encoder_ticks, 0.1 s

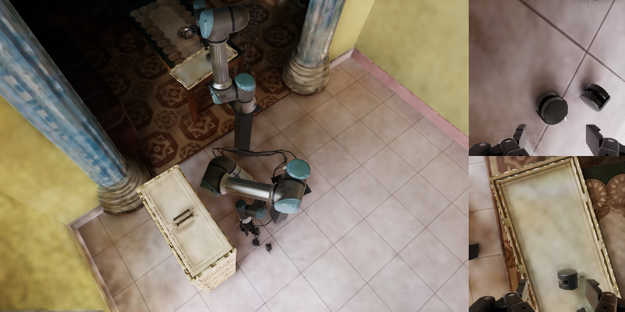R joints -8 -80 117 -127 -90 80, 67 -799 695, 1 0 -100, 4 -100 0, 72. L joints 46 17 115 -197 -71 -87, 243 371 92, -6 52 -85, -61 66 44, 72. Camera 540 727 2162, -19 -41 -89, -91 42 0
1955,1137,3380,607,1027,2957,72,2567,2242,3356,-193,1240,1057,72

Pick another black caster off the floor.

1955,1137,3380,607,1027,2957,72,2565,2271,3330,-192,1239,868,72
